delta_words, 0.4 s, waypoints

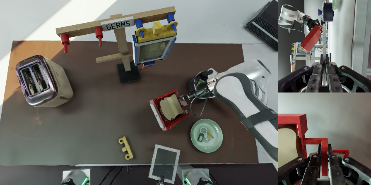R 260 654 64, -50 84 -23, 76 55 34, 12. L 138 691 -365, 24 -1 97, 1 100 1, 6. Camera 763, 2 99 15, 100 -2 0

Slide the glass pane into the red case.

R away 1 tipaway 0 close 12 L left 5 up 91 tipleft 1 close 6
